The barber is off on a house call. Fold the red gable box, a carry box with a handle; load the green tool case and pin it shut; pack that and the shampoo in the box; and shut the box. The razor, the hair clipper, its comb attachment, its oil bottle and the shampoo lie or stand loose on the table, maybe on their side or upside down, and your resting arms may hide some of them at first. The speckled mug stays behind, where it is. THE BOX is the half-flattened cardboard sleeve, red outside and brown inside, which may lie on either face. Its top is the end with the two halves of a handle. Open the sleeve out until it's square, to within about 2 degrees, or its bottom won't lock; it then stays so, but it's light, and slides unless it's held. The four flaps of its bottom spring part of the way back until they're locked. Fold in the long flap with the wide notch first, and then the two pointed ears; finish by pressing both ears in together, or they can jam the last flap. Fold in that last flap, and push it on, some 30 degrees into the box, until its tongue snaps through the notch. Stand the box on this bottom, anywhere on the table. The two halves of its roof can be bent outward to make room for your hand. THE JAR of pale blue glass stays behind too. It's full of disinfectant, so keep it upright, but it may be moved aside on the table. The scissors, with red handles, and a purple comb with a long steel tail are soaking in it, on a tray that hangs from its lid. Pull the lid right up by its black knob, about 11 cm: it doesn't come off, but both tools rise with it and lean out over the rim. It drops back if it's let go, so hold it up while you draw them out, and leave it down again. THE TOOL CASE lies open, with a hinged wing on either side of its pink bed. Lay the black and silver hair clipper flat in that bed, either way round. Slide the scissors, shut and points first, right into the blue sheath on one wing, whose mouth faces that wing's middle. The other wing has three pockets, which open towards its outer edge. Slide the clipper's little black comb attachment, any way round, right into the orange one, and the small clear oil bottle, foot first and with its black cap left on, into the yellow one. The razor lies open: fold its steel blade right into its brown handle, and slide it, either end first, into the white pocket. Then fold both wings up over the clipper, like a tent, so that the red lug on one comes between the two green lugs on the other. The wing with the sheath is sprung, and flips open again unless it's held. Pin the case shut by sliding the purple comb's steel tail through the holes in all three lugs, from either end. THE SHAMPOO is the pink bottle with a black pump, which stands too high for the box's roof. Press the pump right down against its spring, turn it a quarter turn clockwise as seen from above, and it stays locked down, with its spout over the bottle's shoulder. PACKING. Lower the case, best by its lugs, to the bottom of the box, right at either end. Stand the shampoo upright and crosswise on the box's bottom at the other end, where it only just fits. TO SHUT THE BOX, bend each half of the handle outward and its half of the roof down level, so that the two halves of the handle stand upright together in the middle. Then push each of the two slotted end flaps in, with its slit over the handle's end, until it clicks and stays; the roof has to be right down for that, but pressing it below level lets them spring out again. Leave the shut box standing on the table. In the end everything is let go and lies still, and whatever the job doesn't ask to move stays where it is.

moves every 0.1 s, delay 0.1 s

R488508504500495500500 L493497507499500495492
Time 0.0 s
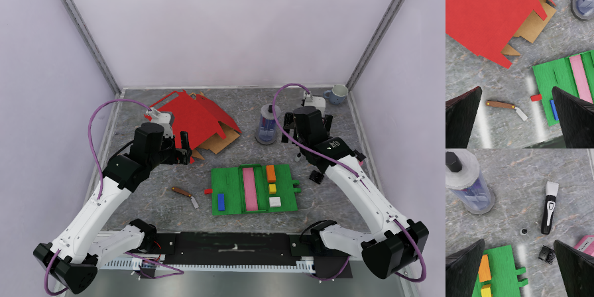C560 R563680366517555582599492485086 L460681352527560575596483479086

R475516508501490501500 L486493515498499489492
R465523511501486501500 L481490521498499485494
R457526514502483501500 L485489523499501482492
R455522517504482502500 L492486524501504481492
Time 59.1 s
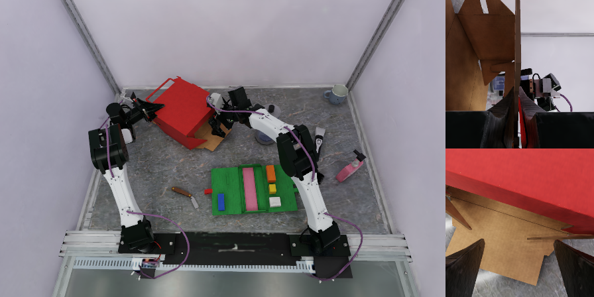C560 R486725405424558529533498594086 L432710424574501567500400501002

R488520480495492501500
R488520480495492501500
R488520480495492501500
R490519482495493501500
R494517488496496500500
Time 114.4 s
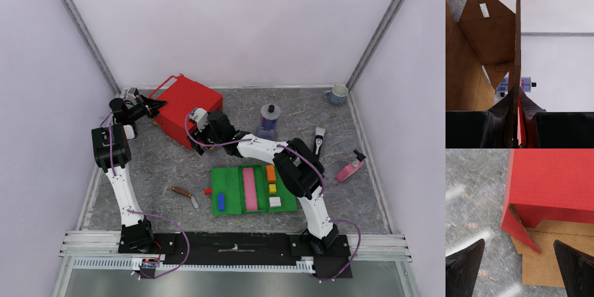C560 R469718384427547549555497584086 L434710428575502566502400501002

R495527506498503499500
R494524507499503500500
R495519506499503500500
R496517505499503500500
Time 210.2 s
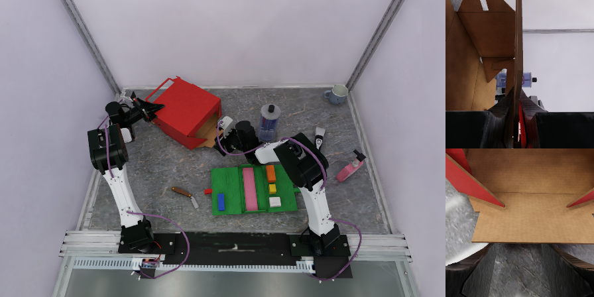C560 R488734390425538553558500582055 L432709423575502566502400500002

R485463513506500506500
R484462514506500506500
R484462514508500507500
R485463513509500508500
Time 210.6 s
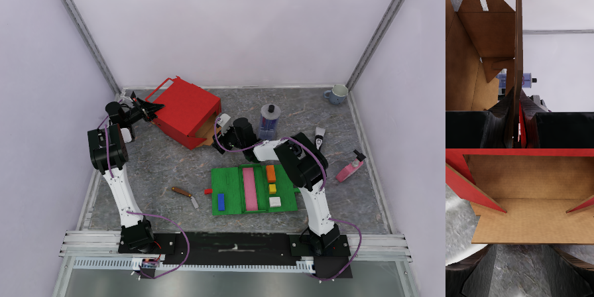C560 R485731392424539553557501582055 L432709423575502566502400500002

R489470509508500507500
R494476507506500506500
R494476507507500506500
R494476507507500506500
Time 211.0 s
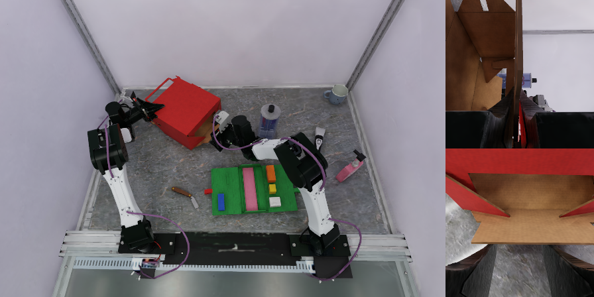C560 R484729393424538553558500582055 L432709423575502566502400500002

R494477507507500505500
R495479506506500505500
R496483504504500503500
R498487503503500502500
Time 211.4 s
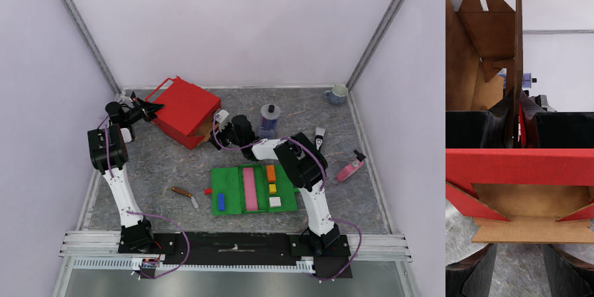C560 R483726394423533555558499582055 L432709423575502566502400500002

R499490501
R500493500
R501495500
R501497500
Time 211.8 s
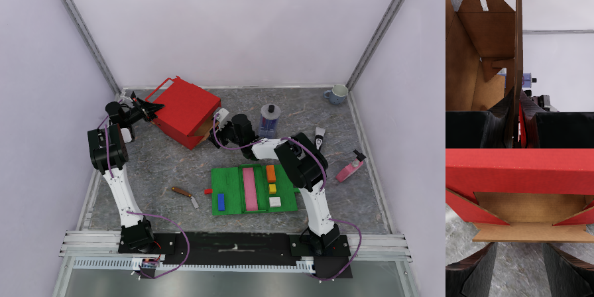C560 R483723395423530556558498582055 L432709423575502566502400500002

hold
R501503499
R501503499
R501503499
R501503499
R501503499
R501503499
R501503499
R501503499
R501503499
R501503499
R495502504500500501500
R488501508501500502500
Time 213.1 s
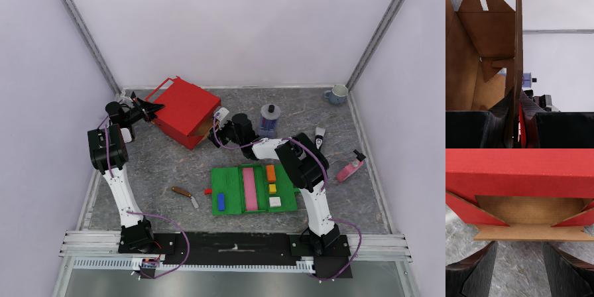C560 R483723395423530556558498582055 L432709423575502566502400500002

R482501513502500503500
R478503516502500504500
R477514515501500504500
R479522514500500503500
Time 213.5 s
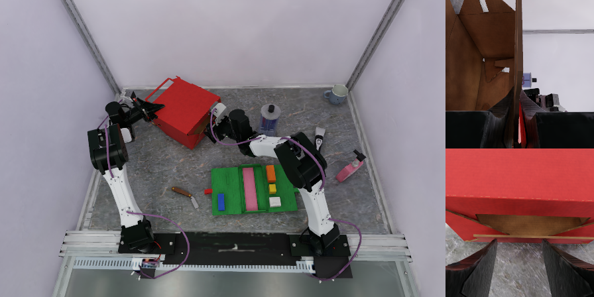C560 R477717399421525556557497582055 L432709423575502566502400500002

R479525514500500504500
R479525514500501504500
R479524515500501504500
R477522515501501504500
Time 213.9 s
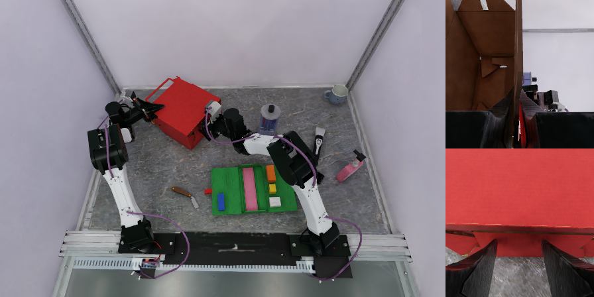C560 R472719403421522557558497582055 L432709423575502566502400500002

R477523511500500503500
R480524509 L502500500
R485522505 L502500500
R489521503 L502500500
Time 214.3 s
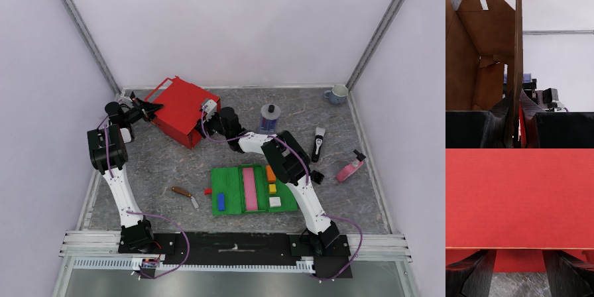C560 R467721407420519557558497582055 L431709423575502567502400500002

R492520501 L502500500
R493519500 L502500500
R493519500 L502500500
R493519500 L502500499
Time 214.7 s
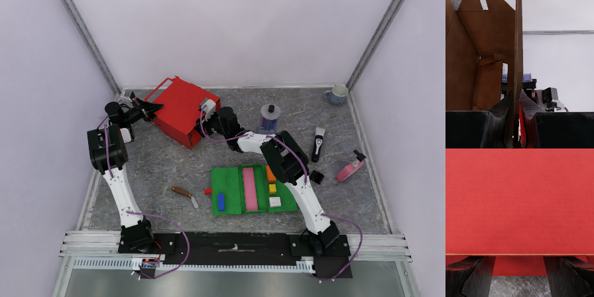C560 R467721407420519557558497582055 L431709423574502567502400500002

R493519500 L502500500
R493519500 L502500500
R505518492 L502500500
R516516484498500499500 L502500500
R528515476496500497500 L502500500
R537510471495500495500 L502500500
R530501481497500497500
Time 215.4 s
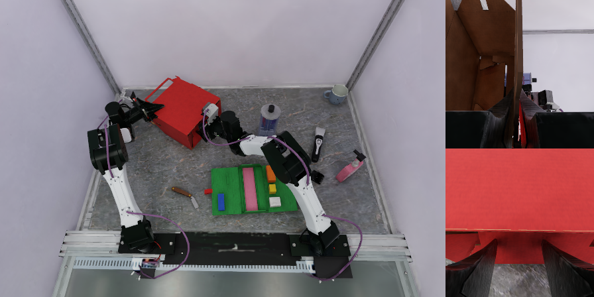C560 R472724401421524556557498582055 L432709423575502566502400500002

R529492482497500495500
R532493483495500493500 L497500502
R537499479492500489500 L496500502
R531506482491499490500 L495500503
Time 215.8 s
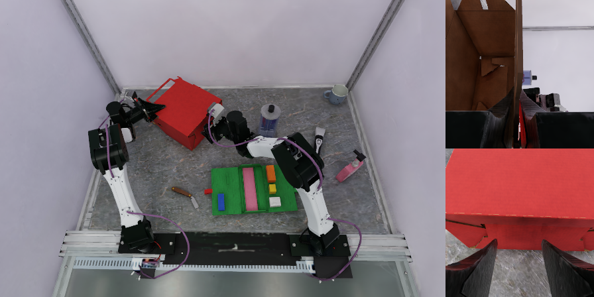C560 R478715396422525557558497581055 L433709422576502564502400500002

R533501480489499488500 L495500503
R537498474486499485500 L496500503
R533508476486499485500 L496500503
R524513481489499489500 L496500502
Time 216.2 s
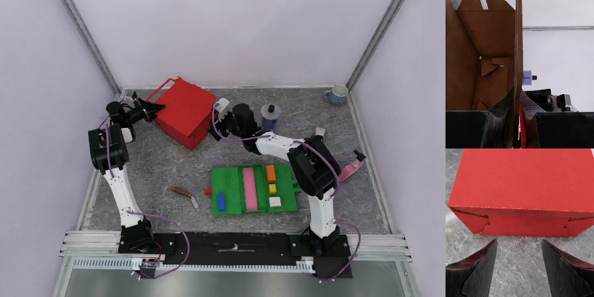C560 R486704392424532556558496581055 L433709422576502564502400500002

R515527488491499492500 L496500502
R510540492490499492500 L496500502
R509539493490499493500 L497500502
R508537494492499494500 L498500502
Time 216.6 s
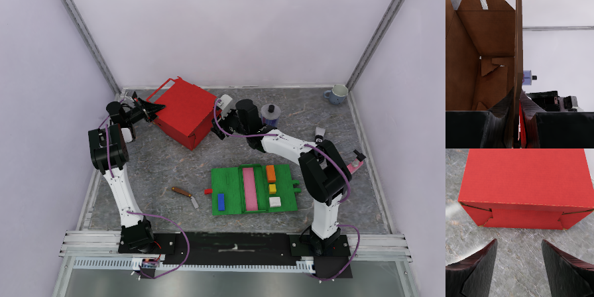C560 R488702390425535555558495582055 L433709422576502564502400500002

R506533496493499495500
R505529497494499496500
R502520498496500498500
R501508498
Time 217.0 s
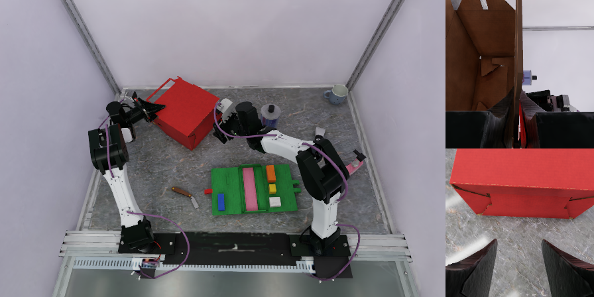C560 R490711389426543552557498582055 L433709422576502564502400500002

R499497500
R498492502
R497491502
R497491502
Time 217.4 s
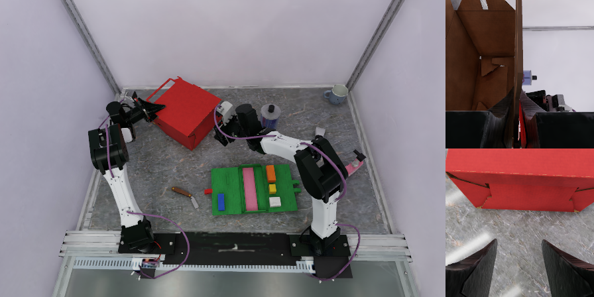C560 R490713389427544552557499582055 L433709422576502564502400500002

R497491502
R498492502
R498492502
R499493502
R499494501
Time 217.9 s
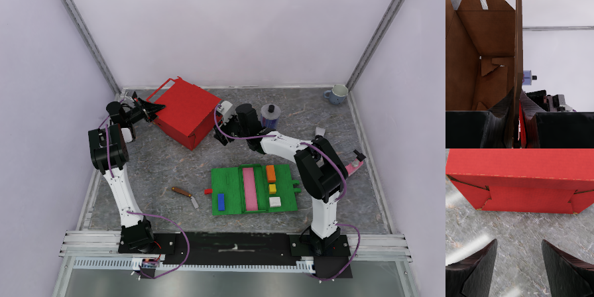C560 R490712389426543552557498582055 L433709422576502564502400500002

R500495501
R499496500
R500496501
R500496500
R500496501
R500496500
R500496501
R500497501
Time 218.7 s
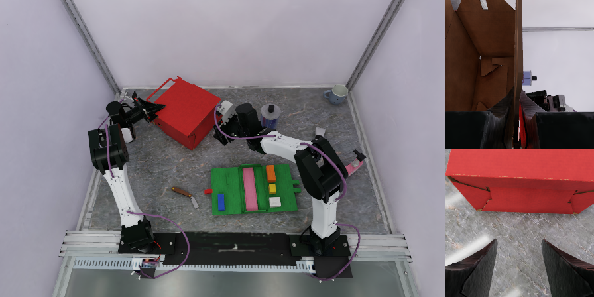C560 R490712389426542552557499582055 L433709422576502565502400500002

R500496500
R500496500
R513493494498504499500 L505491495503500504499
R526491487495509498500 L510482490506500508499
R538491480492513497500 L513474486508499512499
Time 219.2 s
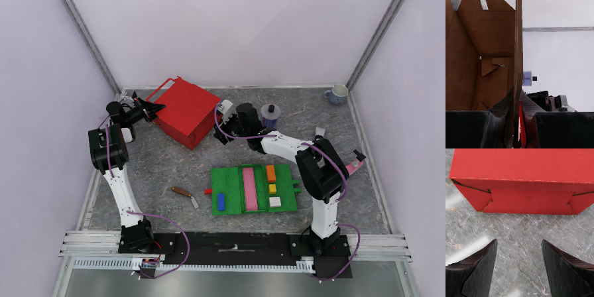C560 R491708389426541554558498581055 L433709422576502565504400499002

R535500481492512496500 L512474485507499511499
R540510483489514494505 L516467482510501513499
R543520484486515493505 L519465480512502514499
R552526480483517491500 L522465476512502516499
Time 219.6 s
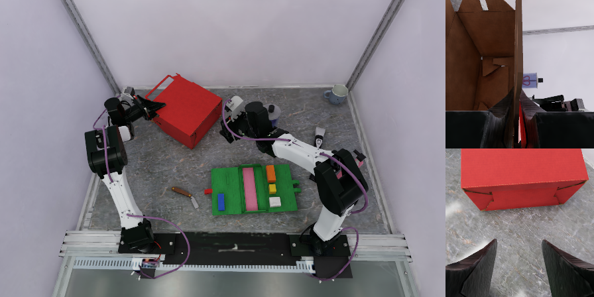C560 R499699384432541560567501575058 L435703420573507568515401494002

R542525484486514492500 L518470480510503512499
R542520485487514493500 L519471478511502513499
R543521485486515493500 L519475476511502514499
R550525483484516492500 L521477472510501515499
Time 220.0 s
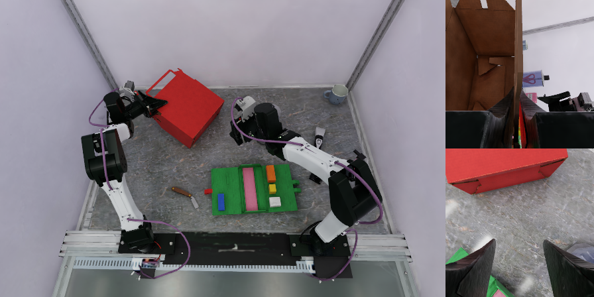C560 R510698380440547565575505566059 L439696417570510570528405486002

R556524484483519492506 L525473469511502517499
R557523485483519492506 L526472468512502517499
R554525485483518492500 L524475469512502517499
R555529486482518492500 L523478468512501517499
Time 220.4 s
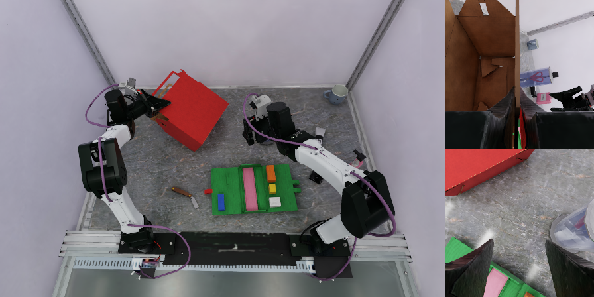C560 R525695379453553570586508551064 L445688410568515572543413477002

R556531485481518492500 L522480468511500518499
R554531486481518492500 L521482469511500517499
R554530486481518492505 L518483469510499517499
R553527487482518492505 L513485469510497517499
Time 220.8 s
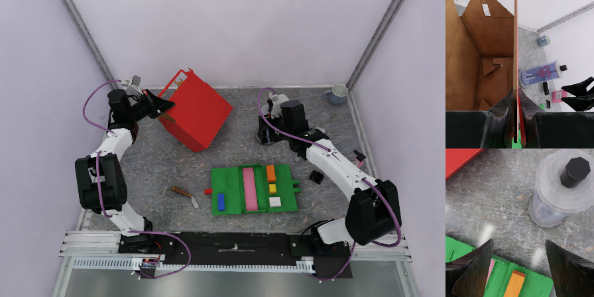C560 R539697377467562571593510535065 L451682403563519575557423471002

R551523489483517493500 L510487470509496516499
R552519492484517494500 L507487469509495516499
R551515495485517494500 L505487469509494516499
R549514496486517494500 L503489470509493515499
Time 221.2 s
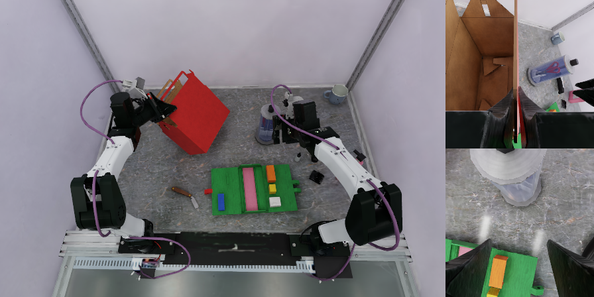C560 R554700377481571568598510517069 L453679395555523580570435471002

R549517497485517494505 L502488471509493515499
R549522498483517494505 L501488472509493515499
R549526499482517495500 L500489474508493514499
R549529501481517495500 L495491476507492511499
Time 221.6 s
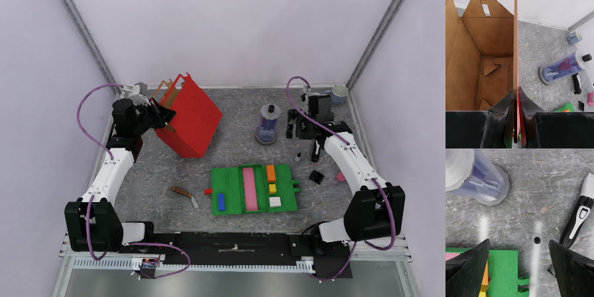C560 R568699379494575566600509500073 L453676387544526586582449473002

R548531501481516495500 L490494478506491509499
R548530503482516495500 L486495480506491506499
R534526500485511496500 L490496486505494504499
R534527501485512496500 L487496488505495501499
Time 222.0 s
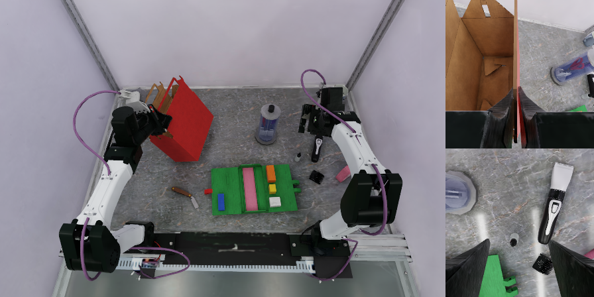C560 R582703382505581558598506483073 L449675381533527590588456481002

R535528503484512496500 L483496490504495498499
R543529508484514496500 L477498488504493496499
R537530504485512497500 L481495490504495496499
R523527495486508497500 L477494489505493493499
